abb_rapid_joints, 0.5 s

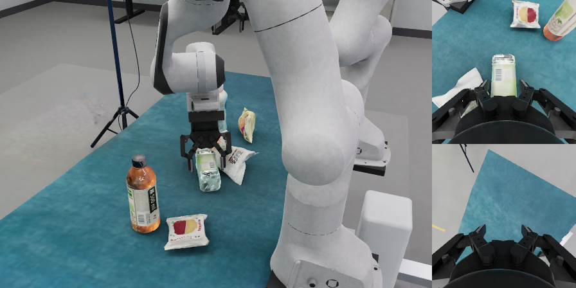R joints -26 -5 -3 -130 0 125 -9, 442 -497 260, 0 0 -100, -91 -42 0, 85. L joints -2 25 -37 -135 30 126 133, 317 12 32, -20 37 -91, 88 48 0, 74. Camera -52 902 689, 31 -80 -52, -93 -36 0
T_ROB_R: MoveAbsJ [-25.8,-4.7,-3.4,-129.9,-0.2,125.3,-9.0], vmax, fine, tool0;
T_ROB_R: g_MoveTo 84.9;
T_ROB_L: MoveAbsJ [-2.1,25.1,-37.2,-134.8,30.2,126.1,132.6], vmax, fine, tool0;
T_ROB_L: g_MoveTo 74.2;

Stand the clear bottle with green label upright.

T_ROB_R: g_MoveTo 85.0;
T_ROB_L: MoveAbsJ [-1.6,23.7,-37.8,-135.1,29.1,125.8,133.5], vmax, fine, tool0;
T_ROB_L: g_MoveTo 12.4;
